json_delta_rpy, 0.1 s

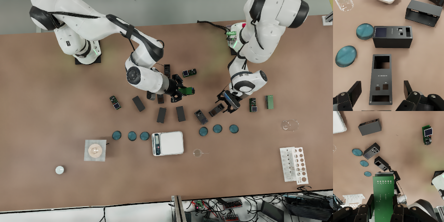R 367 68 381, 6 61 -79, -100 10 0, 35. L 422 321 58, 32 -49 -81, -83 -55 0, 74. Camera 584 -39 1525, -11 1 -99, 7 100 0

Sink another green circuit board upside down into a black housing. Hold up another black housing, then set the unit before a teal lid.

{"right": {"grip": 0.00}, "left": {"position": {"x": 1.1, "y": -1.8, "z": -2.5}}}
